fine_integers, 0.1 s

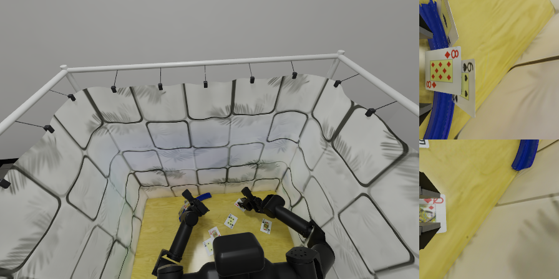R 498 -161 52, 50 43 -75, 64 -77 -1, 30. L 487 197 72, 39 34 -86, 66 -75 1, 76. Camera -64 75 1297, 70 -4 -72, -9 -100 -3
49818,-16060,5242,-25659,-9310,-9632,3011,48677,19665,7196,-26762,-10164,-7472,7569

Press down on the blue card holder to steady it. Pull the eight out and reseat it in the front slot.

49786,-16133,5189,-25655,-9324,-9622,3000,48690,19686,7208,-26756,-10177,-7472,7720
